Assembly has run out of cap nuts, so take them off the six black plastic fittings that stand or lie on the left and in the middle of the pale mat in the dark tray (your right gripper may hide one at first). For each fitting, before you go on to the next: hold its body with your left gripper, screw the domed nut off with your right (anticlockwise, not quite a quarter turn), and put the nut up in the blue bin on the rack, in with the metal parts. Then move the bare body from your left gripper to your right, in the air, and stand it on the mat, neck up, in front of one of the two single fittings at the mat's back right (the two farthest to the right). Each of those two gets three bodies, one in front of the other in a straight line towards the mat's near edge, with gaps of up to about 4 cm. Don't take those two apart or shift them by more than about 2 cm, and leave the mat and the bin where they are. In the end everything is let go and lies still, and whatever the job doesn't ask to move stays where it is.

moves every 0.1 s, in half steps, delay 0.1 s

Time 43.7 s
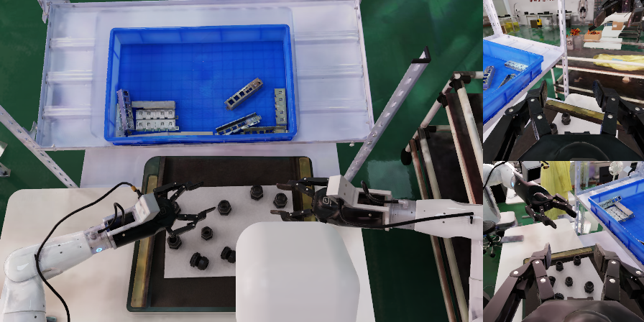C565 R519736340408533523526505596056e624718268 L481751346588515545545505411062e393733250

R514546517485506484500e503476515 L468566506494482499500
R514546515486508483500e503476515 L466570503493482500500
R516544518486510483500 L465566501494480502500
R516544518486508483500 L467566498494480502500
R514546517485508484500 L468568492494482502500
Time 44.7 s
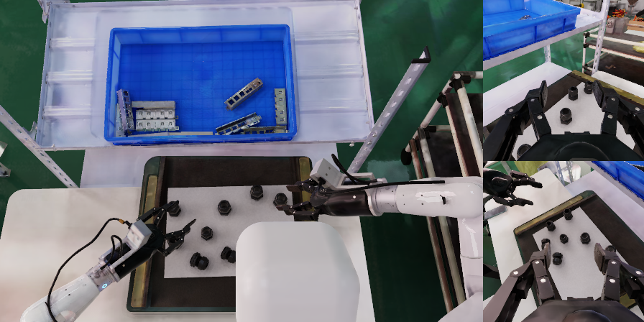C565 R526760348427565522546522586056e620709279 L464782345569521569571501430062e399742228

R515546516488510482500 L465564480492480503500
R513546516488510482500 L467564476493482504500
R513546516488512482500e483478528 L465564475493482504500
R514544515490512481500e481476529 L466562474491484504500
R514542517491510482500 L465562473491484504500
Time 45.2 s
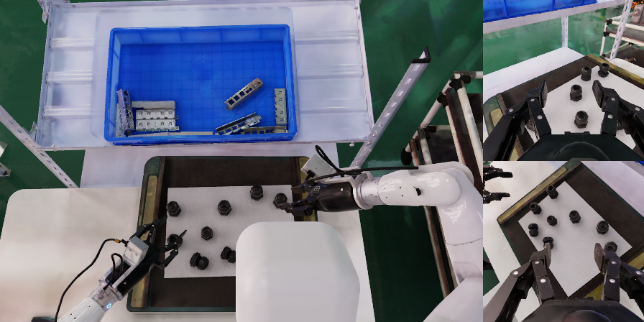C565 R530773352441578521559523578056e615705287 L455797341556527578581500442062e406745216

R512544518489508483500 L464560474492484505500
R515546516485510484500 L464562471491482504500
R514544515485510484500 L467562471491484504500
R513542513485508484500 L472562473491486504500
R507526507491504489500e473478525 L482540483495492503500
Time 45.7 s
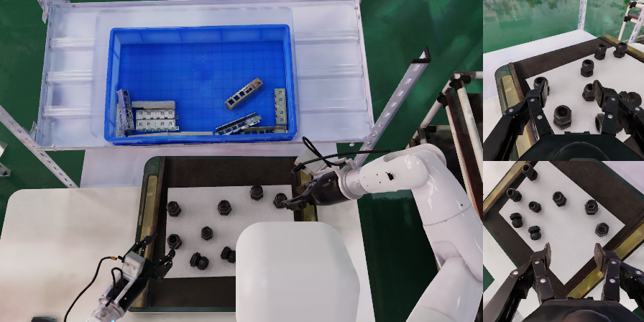C565 R534784356455588515569523569056e607702296 L447811334544535583589499454062e412747209

R504518507496502493500e482478516 L490534488497496502500
R505516508494504494500 L492536491
R504516507494504494500 L494536494498496501500
R503512505497502495500 L494524499
R505512504497502495500 L498520501
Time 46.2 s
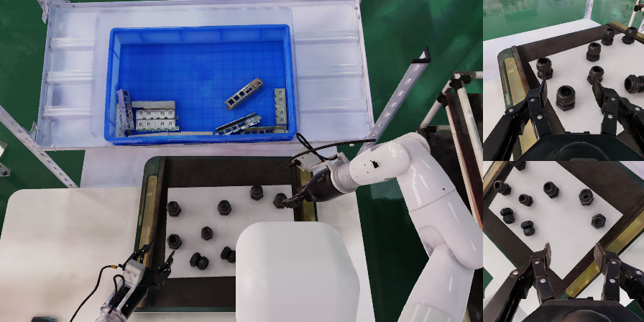C565 R535789358461591511572523565056e601698301 L444821331540538583590500457062e416749208

R504508502495502496500 L499518503
R502506503 L501516502
R502506503498502497500e494484506 L503514501
R503508501e496482505 L503514501
R501504504499502498500 L504514502
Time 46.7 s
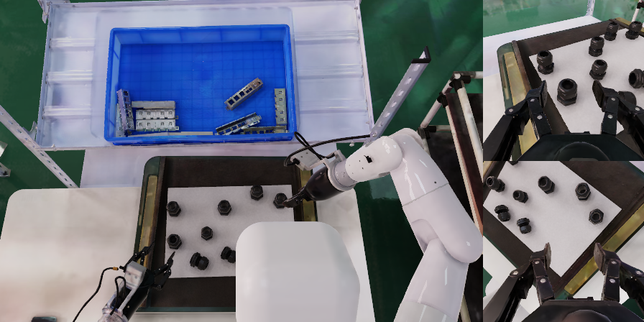C565 R537791358464593509574522564056e597697303 L444825331539538584591500458062e418752211

R502504503 L503512501
L503506501
hold
hold
hold
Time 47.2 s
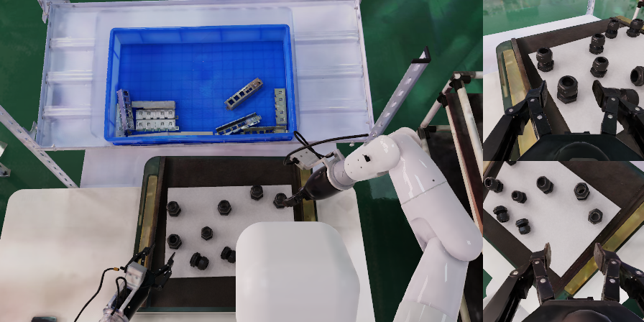C565 R537792359465593509575522563056e597696304 L444827332539538584591500458062e419754213

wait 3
R498502501497504499500 L508520512
R497504502496508501500 L513540523
R496506501496510501500 L516546532497500499500
R497508499496512501500 L515546538
R496508501494514502500 L514544539498498501500
R495510503494516502500 L514544539496498501500
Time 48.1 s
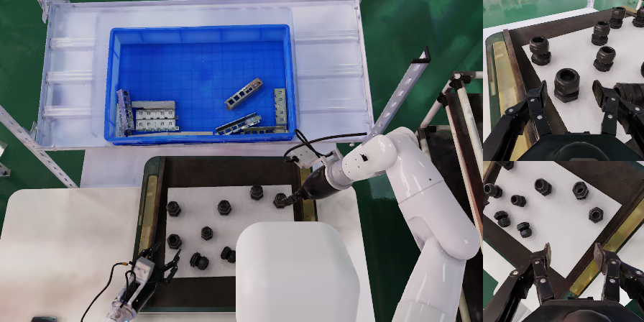C565 R536793359465593508579524556056e596696304 L447838337539540583590500457062e422758223

R495510503494518502500 L510534529
R494512502491520501500 L502526518
R494512502491520501500 L503514508
R492512503492520503500e495494503 L500506507
R495512503492520503500e495494503 L499500506502500499460
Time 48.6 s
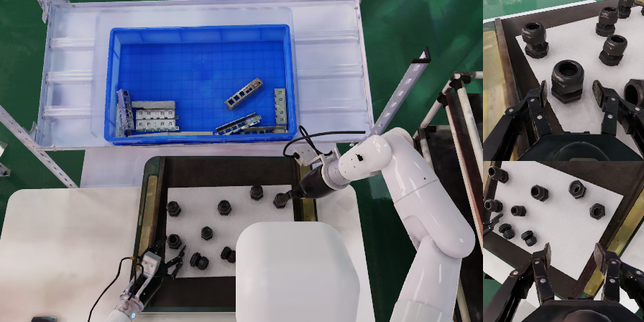C565 R534795359465593508587529540056e594697305 L449846341539542582590500457062e425761233

R494508506491520501500 L498498504502500499460
R493508504493520500500 L495498503500498500460
R491510501492520503500 L495498503500498500460
R493510504492520503500 L497478502499502503460
R495512503491522501500 L499458503499506503460
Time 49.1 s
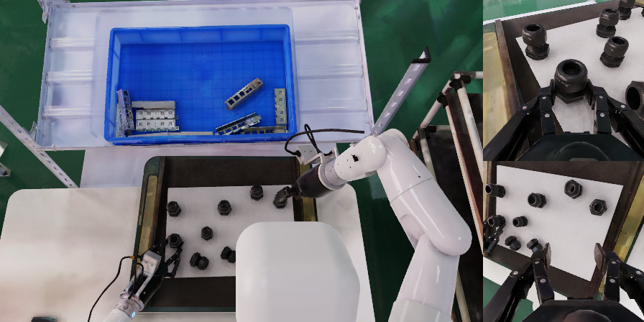C565 R533798360465593508592533521056e593697306 L449845342539541582590499457040e424761233

R491510504492520503500 L502440503502510506490
R494512502492520503500 L502442499497510507490
R494512502491522501500 L517442511500514507490
R492512503491520501500 L529452519501516509490
R493512504494520502500 L543464529503516508490
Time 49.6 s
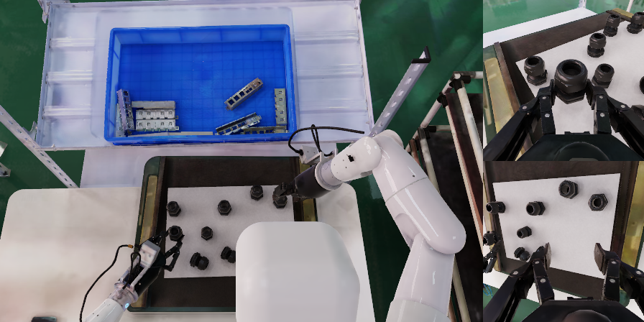C565 R532800361465593507594535501056e591698307 L452831344545543578586501450040e416756226

R494512502492520503500 L550472539504516507490
R494512502491520501500 L553482541503516505490
R494512502491522501500 L556484545505516504490
R491512501492520503500 L557488544505514504490
R495512503492520503500 L561488542503514505490
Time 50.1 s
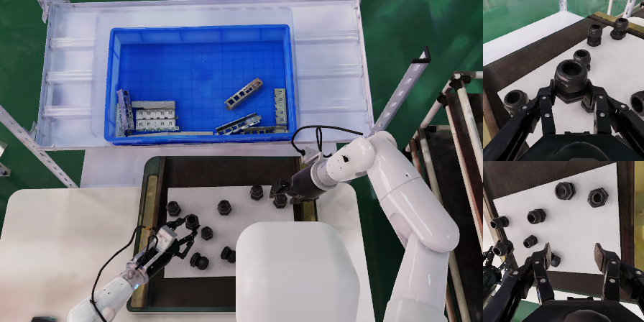C565 R530803361465593507591536481056e589699307 L465827353554544572578507438040e413755235

R495512503491520501500 L564488539502514506490e498496556
R492512503491520501500 L561486542503514505490
R491512501492520503500 L560486540503514505490
R494512502492520503500 L565488537501514504490
R494512502491520501500 L568486534502516506490
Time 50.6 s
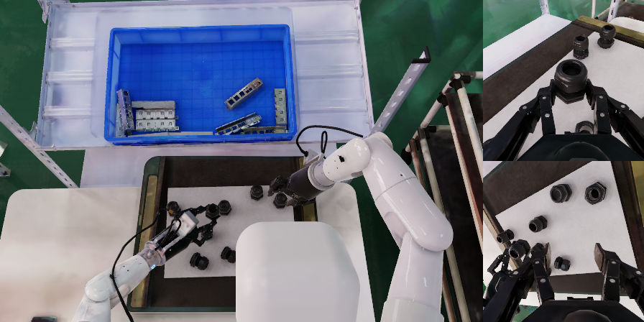C565 R528806362464593507585535462056e586701308 L481827360561547564569509428040e414754249

R492510503491520501500 L565486534500516507490
R489510502492520503500 L567484530500516507490
R492512503492522503500 L568482527501518509490
R494512502494520502500 L570484523499520510490
R494510502494518502500 L571484518500520512490
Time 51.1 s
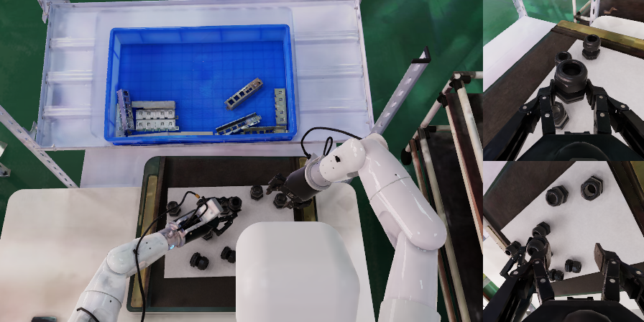C565 R526808362464593507576534444056e584702309 L498826365566553553556512418040e417751265

R497510502494516502500 L574482511499522513490
R497510502493516500500 L576482503497524514490
R496490501496508501500 L568464501498528516490
R497468499 L562452496500530514490
R501456502 L546436501500528512490
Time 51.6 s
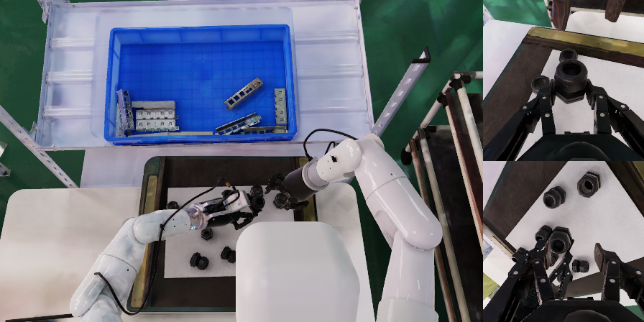C565 R525808362464593507570531435056e583702309 L514823365568564536536514408040e423744283

R500456500 L538430499499526510490
R500464500 L527434504501520509490
R500470500 L523444502502516506490
R500484500 L513470501499510503490
R500494500 L507488503
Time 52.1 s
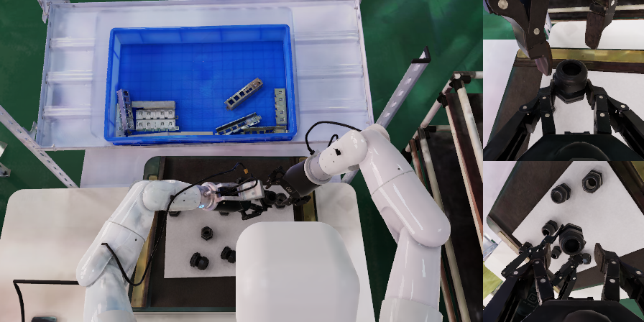C565 R525799363464593507570531435056e584696309 L521810364568569522517515403040e428732297

L504496502
L504496499
L504496499
L504496499
L503498501
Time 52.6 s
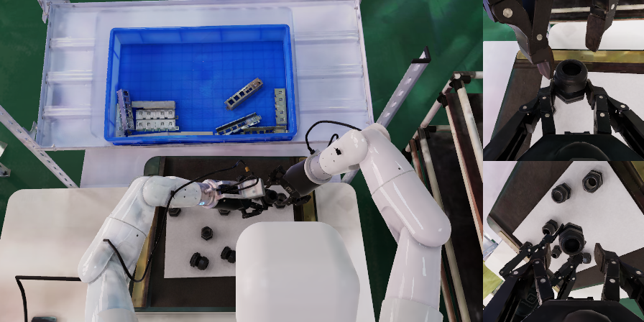C565 R525799362464593507569531435056e584696309 L521809364569570521516514402040e429731298

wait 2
R496512501
R493522500499500503500
R490524499
R493516500
R491512501
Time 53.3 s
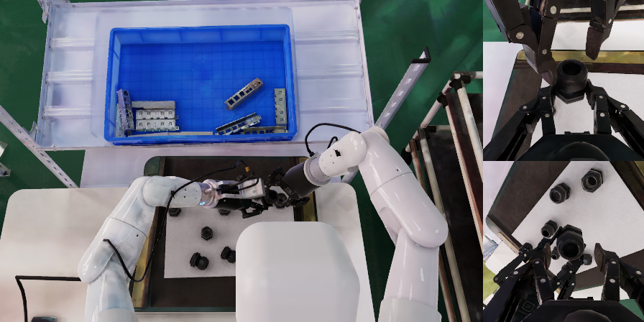C565 R524802362463593506569532434056e584698309 L522809364569569521516515402040e429731298

R496508501501498502500
R497506499
R498504501
hold
R498502501500500500460
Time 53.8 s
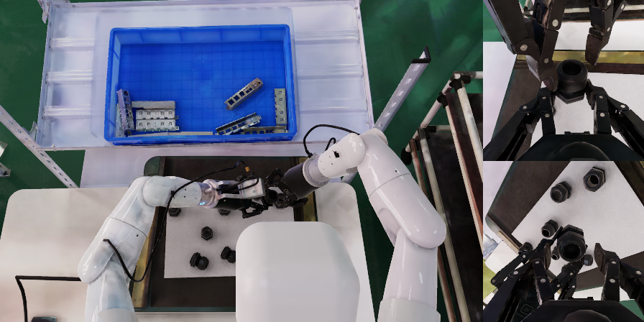C565 R524803362462592506569532435056e583699309 L522809364569569522516515402040e429731298

R498502501500500500460
R497502499500500500460
R499502498500500500462
R499502498500500500462
R499502498500500500462
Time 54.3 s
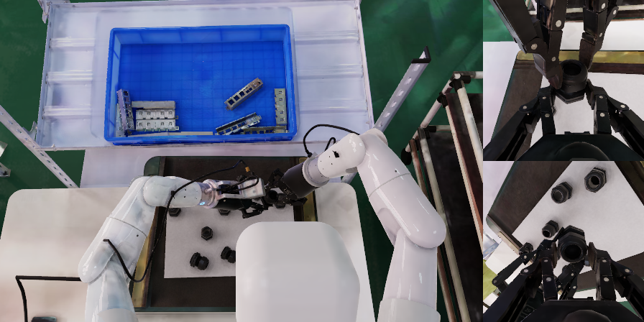C565 R524803363462592507569533435040e583699309 L522809364569570521516515402040e429731298

R499502498517458496490
R500500500533416493490
R500500500539406491490
R502500499539406491490
R502500499539406491490
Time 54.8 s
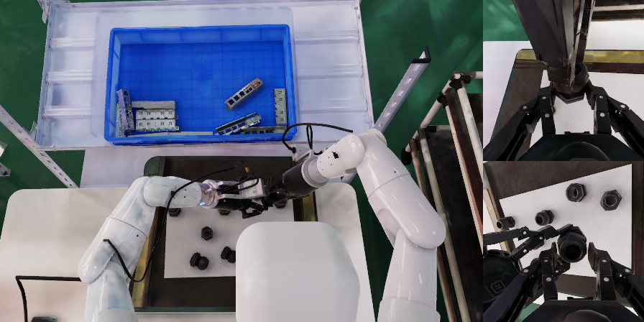C565 R523803363463593507593537494040e583700309 L521809364569570521516514402040e429731298

R502500499539406491490
R502500499539404491490
R502500499538406492490
R503500501521450496490
R504500499503492498490
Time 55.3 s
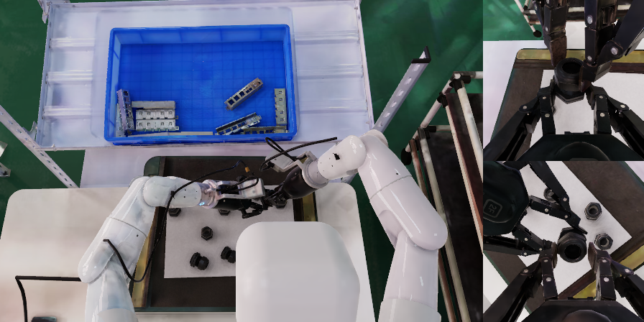C565 R523803364463593509562517576040e585701309 L521809364568570522516515402040e429731298

R509492499 L504498499
R512482497 L504498499
R509486499 L500500500
R503492501 L494502502
L494504502
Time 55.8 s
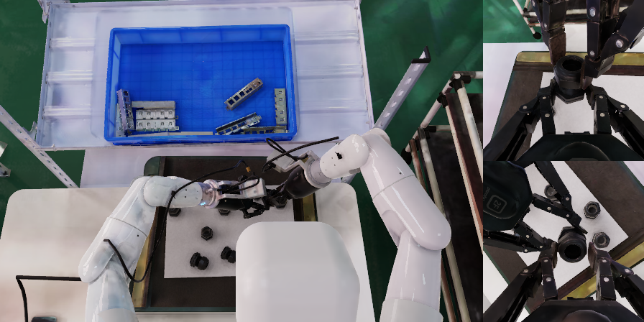C565 R524801364464593509561516577040e585700309 L522808364569569521516514402040e429731298

L494504502
L496504501
L496502501
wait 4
R509480499
R518460498
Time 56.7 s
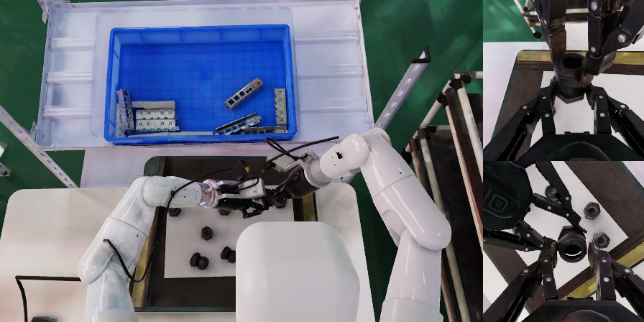C565 R524800364464593509561516578040e586699308 L522809364569569521516514402040e429731298

R515444509504504502490
R505436523510506505490
R498434533513508506490
R495436539513510506490
R494438542514510507490
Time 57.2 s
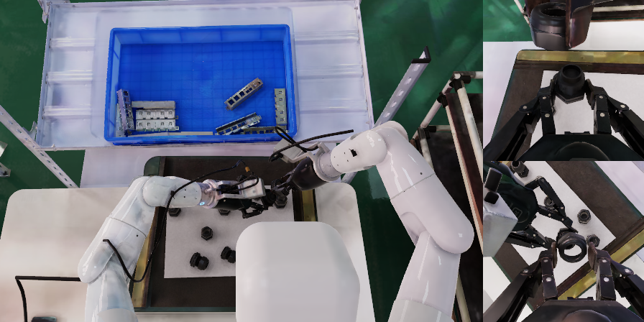C565 R526785367462591516564514575040e592692306 L522809364569569521516515402040e429731298

R494438542516510506490
R494438542515510505490
R491434542515510505490
R491436544514510507490 L502500499500498500490
R492440546514510507490 L501500502499494498490
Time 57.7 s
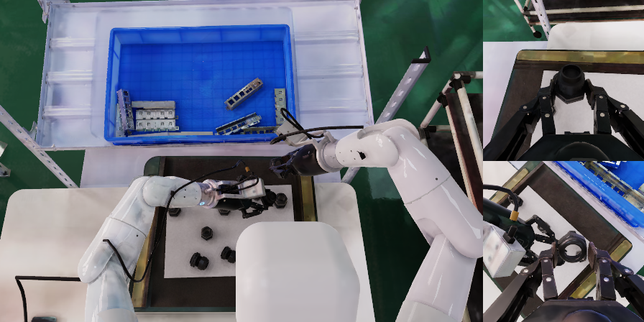C565 R525770377460587530571508570040e597687304 L522808364569569522516514402040e428731298

R490448554513510506490 L499504498498494497490
R485454560515510505490 L496506498496494498490
R481468565513510506490 L499502498496494498490e490494499
R479478566513506506490 L501500502498496497490e490494499
R478488569510506505490 L498500504498496497490
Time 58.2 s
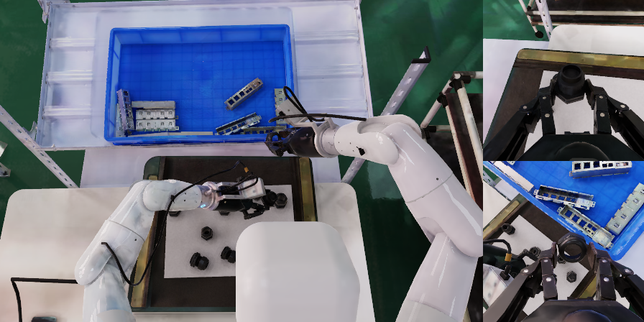C565 R522759391459580543577504564040e595685304 L522809364569568523521512403040e427732297

R477496570509506503490 L496500505496494498490
R474498570509506503490 L498500501496492498490
R476498569509506503490 L500500500498494497490
R476500569509508503490 L498504497498496497490
R476502569508508505490 L499502498495494496490
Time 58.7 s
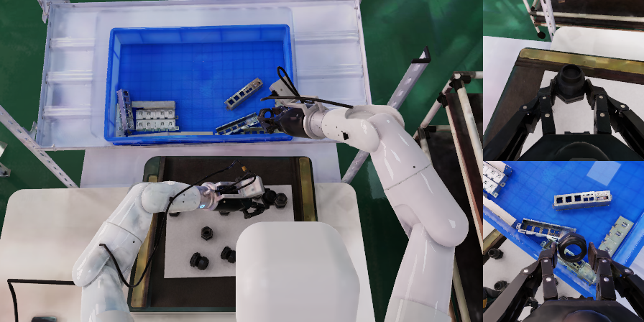C565 R518758408460575552580502560040e586687309 L522809364570567525525509404040e426732296

R476514566509506503490 L498500501495494496490
R477522563509506506490 L500500500496494498490
R479540552509506506490 L498502501496494498490
R481548544509508506490 L499502498498494497490
R483552533507506503490 L499502498498494497490
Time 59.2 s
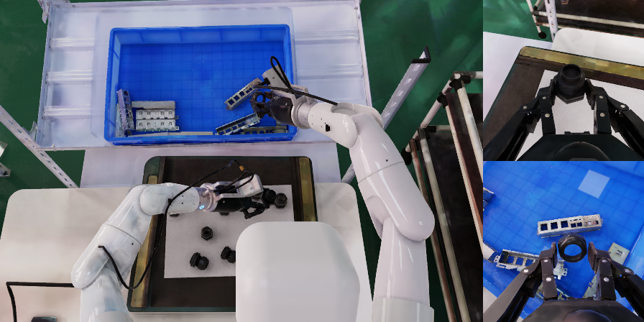C565 R513764424460569560584500555040e575693312 L522809365570566526530505405040e425733295

R488548529506504501490 L499502498496494498490
R492534517 L498502501496494498490
R493524504 L500502500498494497490
R497508502501500502516 L500502500495494496490
R497500502501500502516 L499502498495494496490
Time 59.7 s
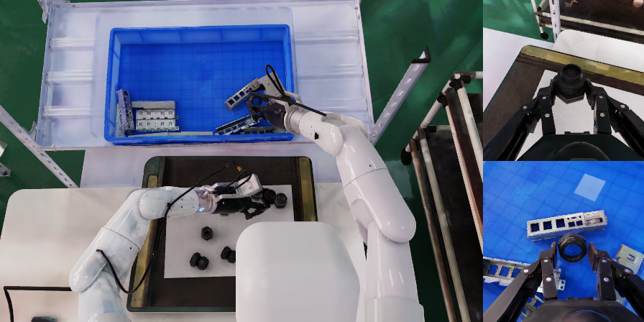C565 R511774428461567563585500553040e571700312 L522809365571565528535502406040e424734293

R501478494500500500513 L500500500496494498490
R506460484497500499500 L502502499498496497490
R515448476494498499500 L500502500498496497490
R520446468493498500500 L497502499495494496490e491498497
R519458456493500500500 L498500501496494498490
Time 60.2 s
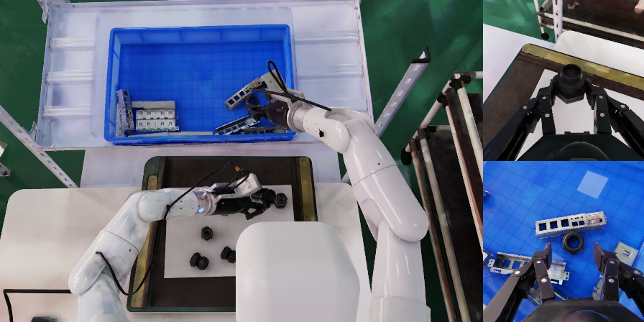C565 R512766423460569560585502553054e576696312 L522809365571564529539498408040e423735292

R520468446492498498500 L498500501496494498490
R525486440491496497500 L499498503498494497490
R525490440493498500500 L499500498498494497490
R523498437493498500500 L499502498496494498490
R525500440492498498500 L499502498496494498490
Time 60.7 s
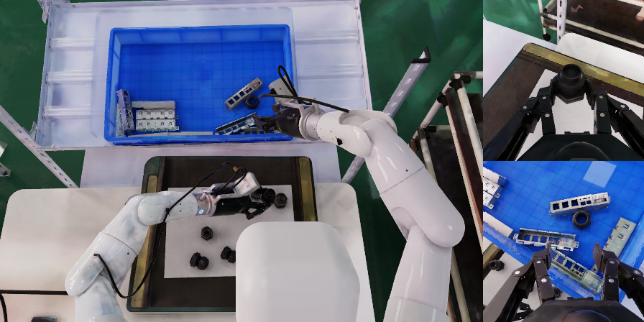C565 R517760408459574554584506554054e588689308 L522809365571563531544495410040e422735291

R524498441492498498500 L500502500496494498490
R522500438492498498500 L499504498496496498490
R520508436490498499500 L499504498498496497490
R519514437490498499500 L499502498497494495490
R515526442488498500500 L501500497495494496490
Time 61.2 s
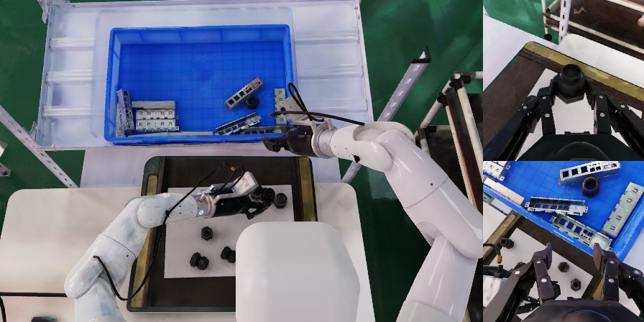C565 R522762392460579546583510555054e598687303 L521809366571562532547491412040e421736290

R511536447487498499500 L500500500496494498490
R507550452486498500500 L500500500498494497490
R503554457484496501500 L499502498496494498490
R504558462483496499500 L498504497496494498490
R499558465484498498500 L500500500498496497490
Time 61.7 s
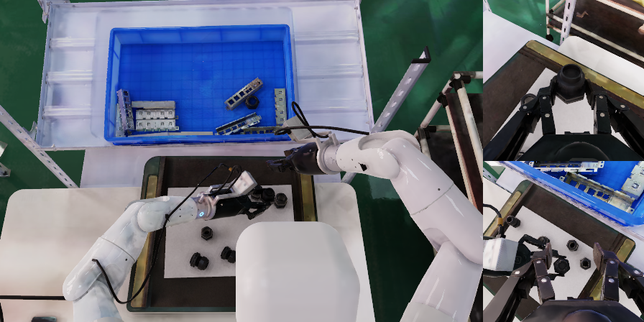C565 R525773379459584535581516556054e601690302 L521809366571561534552487415040e420737289

R496560464486496500500 L499504498496494498490
R499562465486496500500 L499502498496494498490
R497562466486498500500
R492560469487498499500
R493538483493500500500
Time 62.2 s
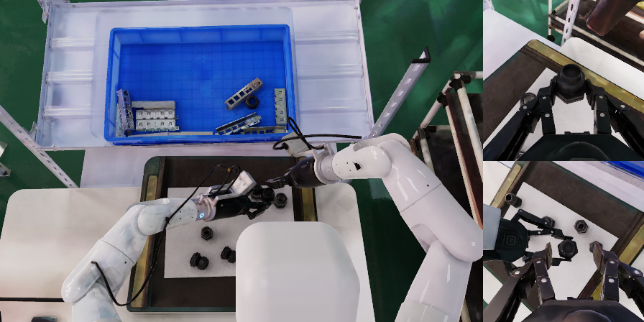C565 R525788370459588523580523555054e598696303 L521809366571561536554485417040e419737288

R492532491496498501500
R489534498
R486534497
R490526499
R491522501
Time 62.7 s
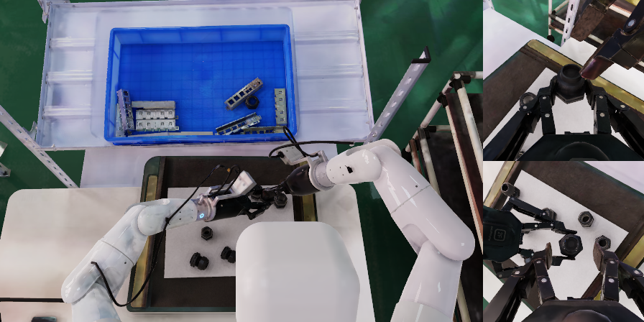C565 R523797368459589519580525555054e595700304 L521809366571561536554484418040e419737288

R491518501
R491516501
R493516504
R495516503
R494514502
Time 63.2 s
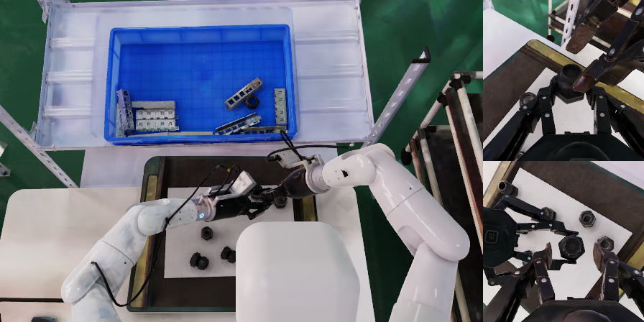C565 R522801368459589519580525555054e594703304 L521809366571561536554484418040e419737288

R494512502
R495506503
R498502504
R498500504
R497500502
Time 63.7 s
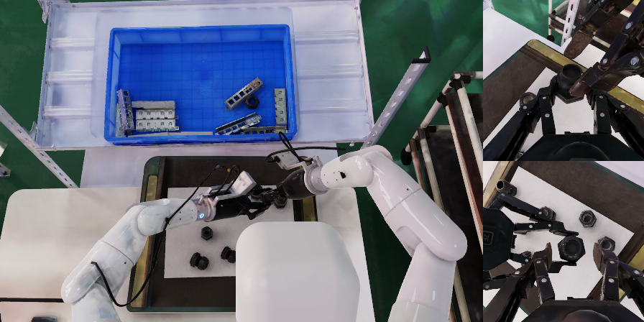C565 R521803368459589520580525555054e594704304 L521809366571561536554484418040e419737288

R497500502
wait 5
R498504501
R498508501
R498508501
R501504502
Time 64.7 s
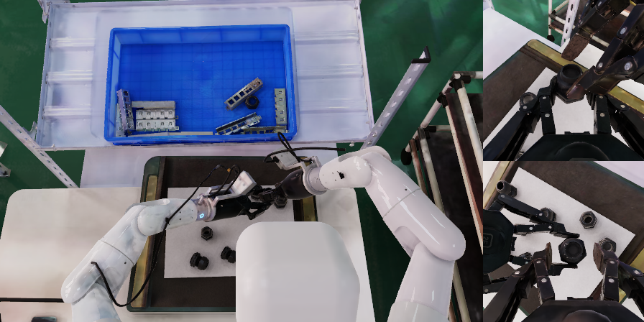C565 R521804368459589520580525555054e593704304 L521809366571561536554484418040e419737288

R501502502499498498460
R501500502499498498460
R499498498500500500460
R501498502500500500467
R501498502500500500467
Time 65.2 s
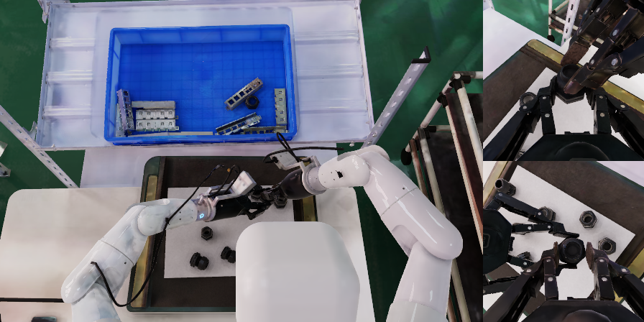C565 R521804368459589519579524556035e592705305 L521809366571561536554485418040e419737288

R501500502500500500467
R501498502 L500500500499500498522
L500500500499500498522
L488494493500500500520
L478486485500500500507
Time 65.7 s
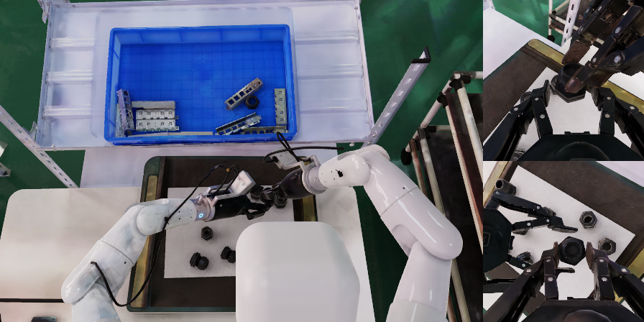C565 R521804368459589519579524556035e592705305 L521809365571560535554484418057e418737287

R503502498503498501490 L455484482
R505506497503494501490 L441482479502498499500
R507510496504492499490 L438492504507488496500
R506512494504492499490 L440508529511480495500
R509514492506488498490 L444522539513478494500
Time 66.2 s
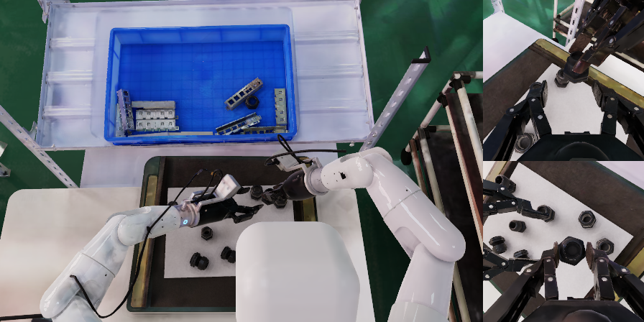C565 R522805368458589520577523560035e594706304 L510805364571557541558486420061e410737280

R512516492506486498490 L445526541513476494500
R512516492507484500490 L441530534512474492500
R513518491507484500490 L438530526513476494500
R515520490509482499490 L434534517508476495500
R515522490509480499490 L436532508508476495500
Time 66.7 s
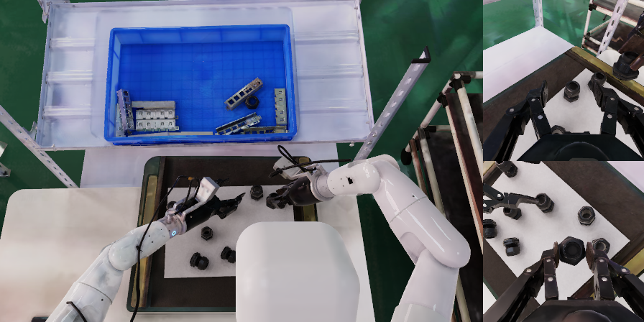C565 R525809366457588519566517573035e597709301 L496810374563547562573493432061e409746265

R514522488510482501490 L433530503507476496500
R514520488510482501490 L433532496505476497500
R516522487509480499490 L432530492505478497500
R515522490509482499490 L432530484505478497500
R514528488509484499490 L435530478503480498500
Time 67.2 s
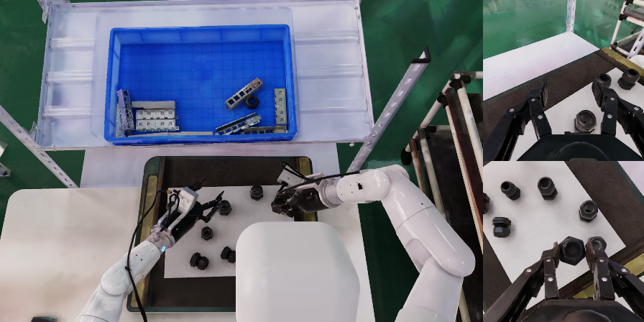C565 R529814363454587519551508586035e600713298 L479815376550539577585498447061e415755249

R515530490509484499490 L440530475502482496500
R513534491507484500490 L438528474502482496500
R512536492507486500490 L438526471501480497500
R506540491504490499490 L441524469502482499500
R501542494503494501490 L440522470502482499500
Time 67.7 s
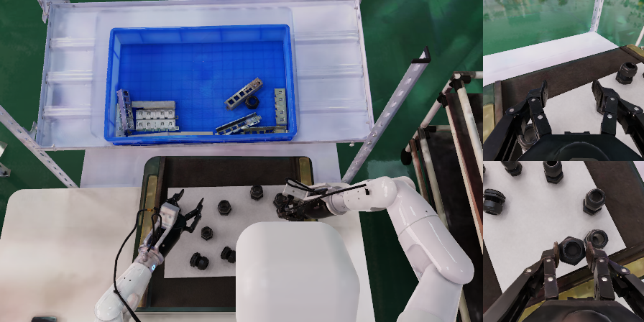C565 R533823361452586519537500593035e601718295 L462820371537536586592499461061e423761235

R499542498 L440524467501482497500
R496540498 L445524467500484500500
R494524499 L467518476499490498500
R494520499 L475520480499492498500
R496522501 L472522483500492500500
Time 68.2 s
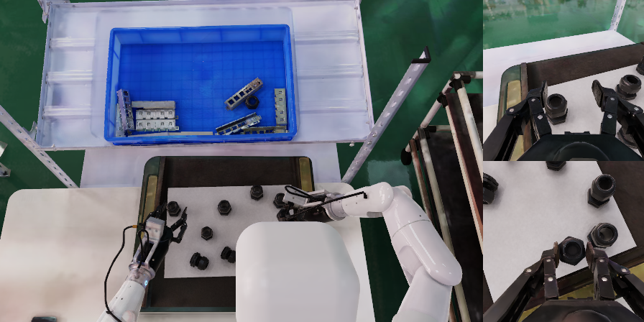C565 R534832360452586519535499594035e598723294 L450824364526535590596500472061e430763227

R496524498 L472524483500492500500
R494516499 L481518486502494499500
R494512502 L490518492
R496510501 L496518498e495500508
R494510499 L498514504e491498508
